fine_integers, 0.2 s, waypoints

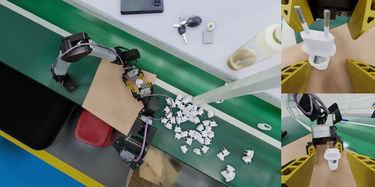R 326 -57 80, 34 92 -22, 93 -35 -4, 74. L 323 -19 19, -19 -86 -48, -98 18 8, 77. Camera 198 -199 967, 11 11 -99, 75 -67 0
32568,-5678,8026,-16654,-11113,-12965,7356,32251,-1936,1869,14240,-16282,7602,7654

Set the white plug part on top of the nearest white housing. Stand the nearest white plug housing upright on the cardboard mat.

31233,-9374,11624,-16314,-11333,-13231,7446,33431,-2455,3154,14208,-16567,8242,7758
